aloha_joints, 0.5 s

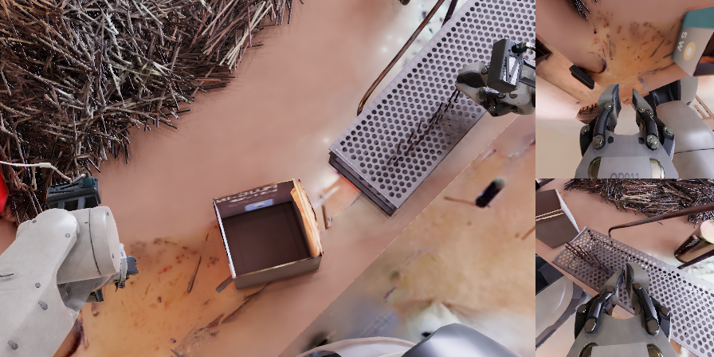R joints -97 -15 65 -71 -51 -45 -24, 406 -424 144, 62 64 -45, 72 -70 0, 2. L joints 12 -52 9 -95 -6 36 -68, 402 164 198, 0 0 -100, -31 -95 0, 19. Camera 149 62 1383, 22 -13 -97, -50 -86 0
[0.210, -0.911, 0.162, -1.659, -0.097, 0.623, -1.183, 0.15, -1.694, -0.259, 1.130, -1.237, -0.888, -0.779, -0.425, 0.02]

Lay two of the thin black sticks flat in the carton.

[0.210, -0.911, 0.162, -1.659, -0.097, 0.623, -1.183, 0.16, -1.754, -0.168, 1.148, -1.314, -0.808, -0.750, -0.417, 0.00]
